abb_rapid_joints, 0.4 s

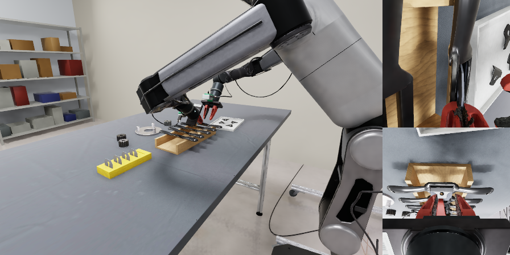R joints 18 124 -62 0 -46 -34, 368 -186 80, 3 63 -78, -100 5 1, 31. L joints -12 168 -88 12 34 -67, 380 -131 66, -6 -79 -61, -6 -61 79, 1. Camera -85 760 353, 48 -82 -30, -86 -51 0
T_ROB_R: MoveAbsJ [18.2,123.6,-62.0,0.1,-45.5,-34.2], vmax, fine, tool0;
T_ROB_R: g_MoveTo 30.8;
T_ROB_L: MoveAbsJ [-12.1,167.9,-88.3,12.0,33.8,-66.8], vmax, fine, tool0;
T_ROB_L: g_MoveTo 1.3;

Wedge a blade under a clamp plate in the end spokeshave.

T_ROB_R: MoveAbsJ [23.9,122.3,-54.5,-5.3,-71.2,-48.1], vmax, fine, tool0;
T_ROB_R: g_MoveTo 30.5;
T_ROB_L: g_MoveTo 0.0;
